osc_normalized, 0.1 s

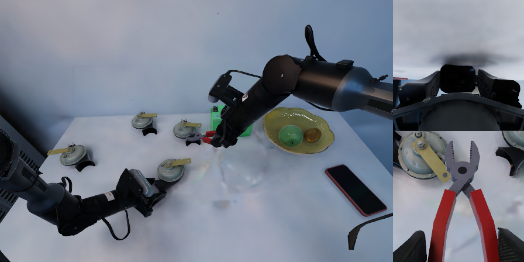R 336 -28 196, 22 44 -87, 90 -44 1, 46. L 284 160 23, 52 -65 -54, 76 64 -4, 56. Camera 12 24 548, 70 1 -72, -2 -100 -4

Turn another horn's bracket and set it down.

[0.000, 0.000, 0.000, 0.000, 0.000, 0.000, 0.12, 0.004, 0.001, -0.001, 0.000, 0.000, 0.000, -0.48]
